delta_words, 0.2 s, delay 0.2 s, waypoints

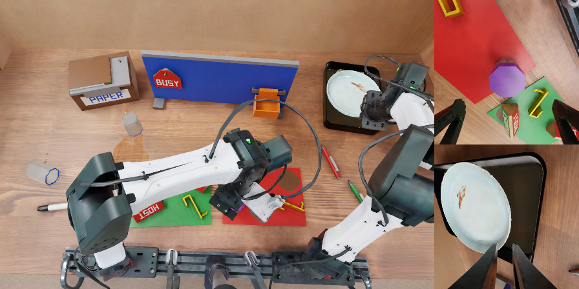R 443 687 455, 11 88 47, -16 48 -86, 17. L 54 680 199, 1 100 0, -61 1 -79, 94. Camera 799, 1 89 45, 100 -1 0

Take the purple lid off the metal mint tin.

R left 1 down 1 tipaway 0 L left 10 down 40 near 5 tipaway 0 open 1
